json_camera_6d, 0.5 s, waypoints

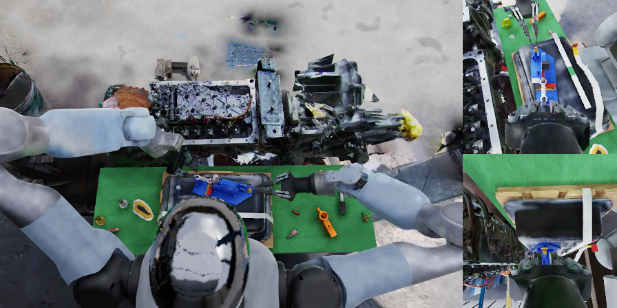R 89 115 1157, -92 13 38, -4 92 -40, 17. L -119 65 1123, 40 46 79, -32 88 -35, 24. Camera 1726, 1 -38 -92
{"right": {"position": [0.089, 0.115, 1.157], "rotation": [0.396, 0.381, 0.836, -0.037, 0.916, -0.399], "gripper": 0.017}, "left": {"position": [-0.119, 0.065, 1.123], "rotation": [0.858, 0.113, -0.500, -0.318, 0.883, -0.346], "gripper": 0.024}}

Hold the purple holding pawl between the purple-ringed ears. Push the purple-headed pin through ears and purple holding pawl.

{"right": {"position": [0.107, 0.112, 1.156], "rotation": [0.543, 0.577, 0.610, -0.232, 0.801, -0.552], "gripper": 0.018}, "left": {"position": [-0.129, 0.062, 1.111], "rotation": [0.866, 0.083, -0.493, -0.293, 0.884, -0.365], "gripper": 0.024}}
